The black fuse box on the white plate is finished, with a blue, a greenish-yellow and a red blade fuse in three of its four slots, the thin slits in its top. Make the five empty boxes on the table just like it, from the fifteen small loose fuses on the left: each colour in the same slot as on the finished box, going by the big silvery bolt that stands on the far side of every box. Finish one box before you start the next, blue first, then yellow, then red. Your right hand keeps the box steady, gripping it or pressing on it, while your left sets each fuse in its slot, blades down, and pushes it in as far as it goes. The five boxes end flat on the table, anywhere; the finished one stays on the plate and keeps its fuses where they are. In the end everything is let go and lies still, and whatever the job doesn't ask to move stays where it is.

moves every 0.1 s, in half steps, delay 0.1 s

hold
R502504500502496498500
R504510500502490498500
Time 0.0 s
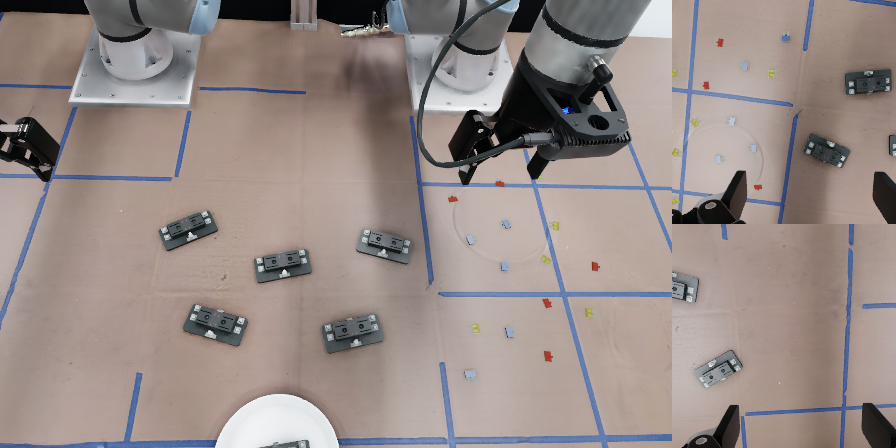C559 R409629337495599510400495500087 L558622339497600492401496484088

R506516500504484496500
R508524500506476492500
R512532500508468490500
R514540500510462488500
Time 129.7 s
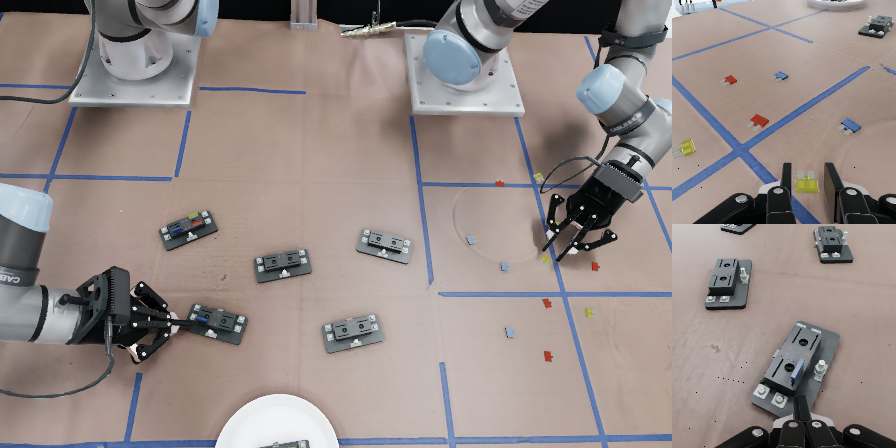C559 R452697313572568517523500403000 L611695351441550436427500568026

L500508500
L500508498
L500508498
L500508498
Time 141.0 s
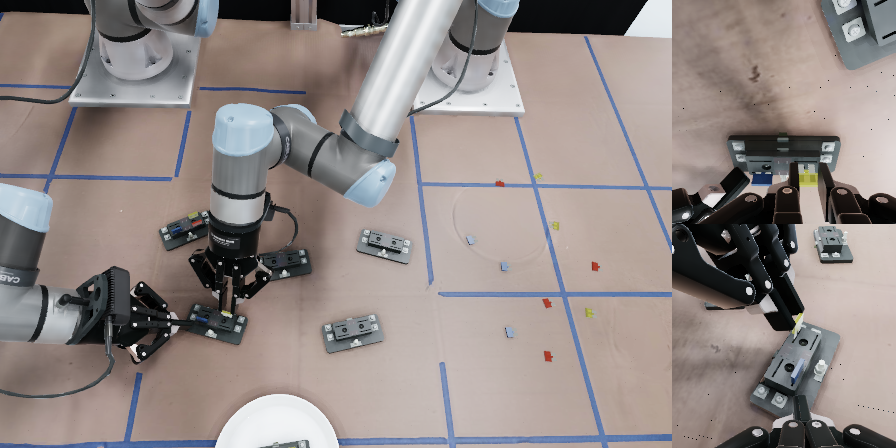C559 R452697313572568517523500403000 L468691319488586451597500476016

L500508502
L500508500
L502508500
L500510500
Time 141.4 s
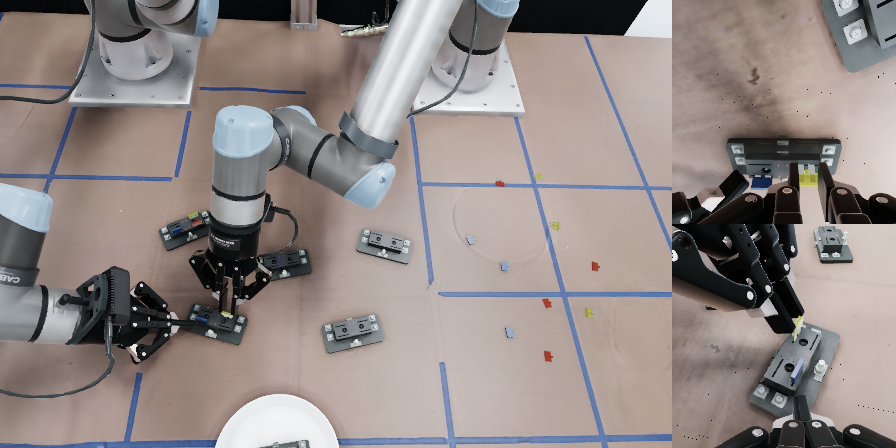C559 R452697313572568517523500403000 L468691319488586451597500476016

L500510500
L500508500
L500506500
L500504500
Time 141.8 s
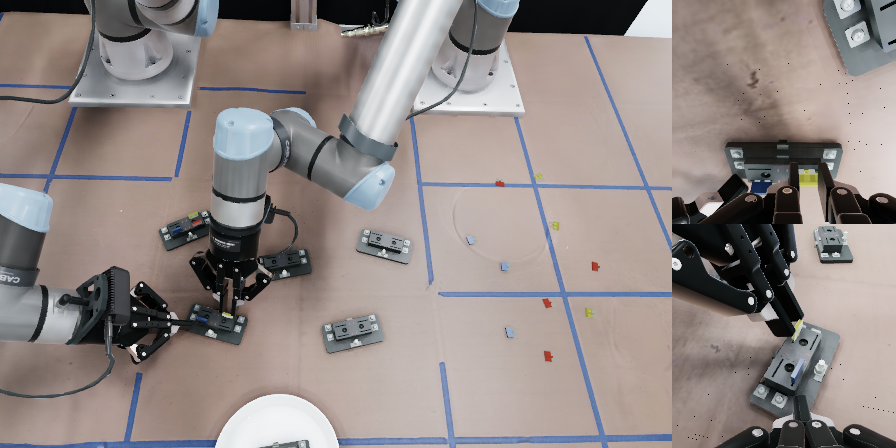C559 R452697313572568517523500403000 L468692319488587451597500476016

hold
hold
hold
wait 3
L500500500500500500516
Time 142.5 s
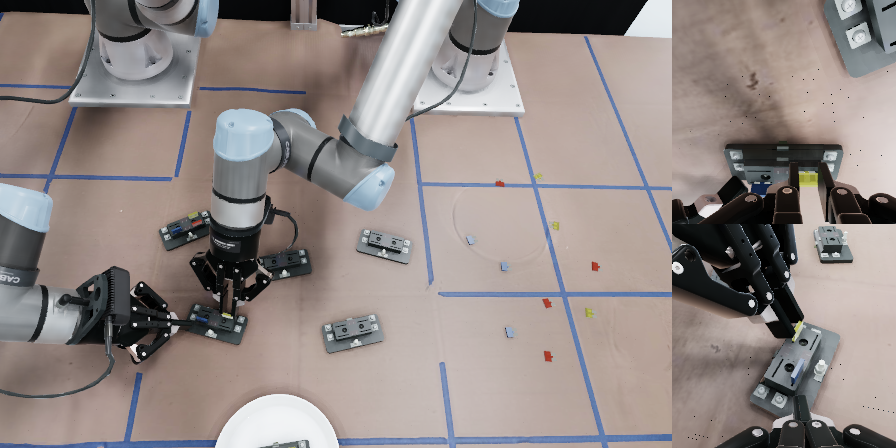C559 R452697313572568517523500403000 L468693319488587451597500476016

L500500500500500500516
L502500500500500500516
L502500500500500500516
L502488500500500500515
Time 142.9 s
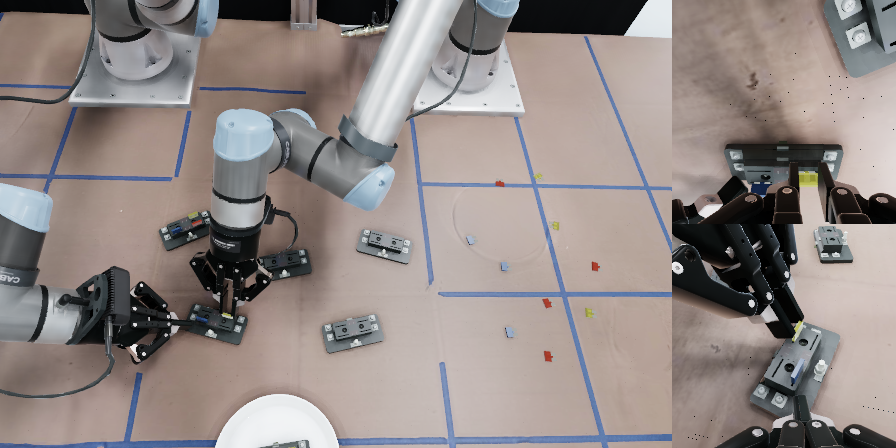C559 R452697313572568517523500403000 L468693319488587451597500476031

L500476500
L500468502
L504460500500504490500
L506460498498510480500
